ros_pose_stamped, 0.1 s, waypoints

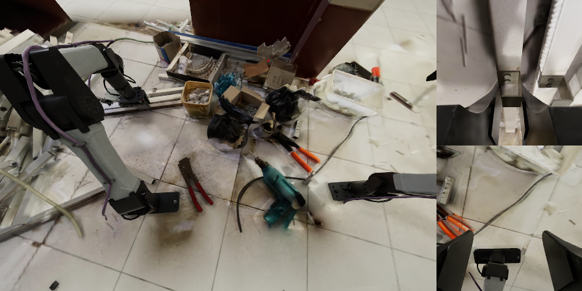R 273 -450 316, 48 -2 -87, -1 -100 1, 87. L 437 475 15, -1 0 -100, 99 14 -1, 20. Camera 30 165 526, 35 -4 -94, -6 -100 3
right_pose: {position: {x: 0.2728, y: -0.4497, z: 0.3160}, orientation: {x: 0.968, y: -0.005, z: 0.250, w: 0.007}}
right_gripper: {position: 0.0870}
left_pose: {position: {x: 0.4375, y: 0.4752, z: 0.0146}, orientation: {x: -0.657, y: -0.754, z: 0.002, w: 0.004}}
left_gripper: {position: 0.0202}

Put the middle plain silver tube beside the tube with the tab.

right_pose: {position: {x: 0.2727, y: -0.4497, z: 0.3162}, orientation: {x: 0.968, y: -0.005, z: 0.250, w: 0.007}}
left_pose: {position: {x: 0.4379, y: 0.4753, z: 0.0127}, orientation: {x: -0.653, y: -0.757, z: 0.004, w: 0.004}}
left_gripper: {position: 0.0316}
